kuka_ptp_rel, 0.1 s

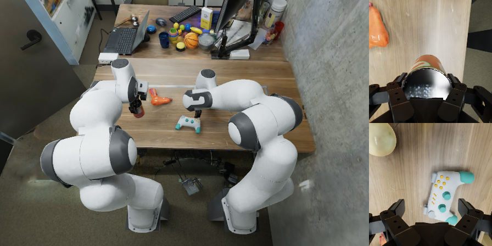R joints 19 16 4 -129 10 146 57, 500 -20 119, -1 12 -99, -100 -5 1, 85. L joints -13 -10 19 -142 5 132 50, 453 308 228, 0 0 -100, -100 2 0, 63. Camera -125 44 1156, 46 0 -89, 1 -100 1

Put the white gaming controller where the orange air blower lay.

R: PTP_REL {A1 0.27, A2 -0.25, A3 0.17, A4 -0.63, A5 0.56, A6 0.63, A7 1.11}
R: GRIP(85.0)
L: GRIP(22.5)
